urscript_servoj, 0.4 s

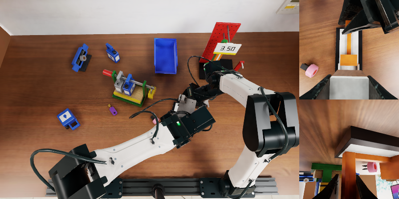R joints 5 115 70 -45 -45 91, 339 -95 50, -6 70 -71, -100 -8 0, 19. L joints -61 100 72 -40 -20 -40, 244 -74 123, 48 -15 -87, -29 -96 0, 42. Camera 56 36 790, 37 1 -93, -1 -100 -1
servoj([0.0883, 2.0145, 1.2299, -0.7798, -0.7810, 1.5881]) # right
rq_move(203) # right
servoj([-1.0636, 1.7384, 1.2594, -0.7005, -0.3576, -0.7029]) # left
rq_move(140) # left

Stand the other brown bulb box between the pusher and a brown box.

rq_move(206) # right
servoj([-1.0619, 1.7693, 1.1972, -0.6160, -0.3586, -0.7101]) # left
rq_move(177) # left
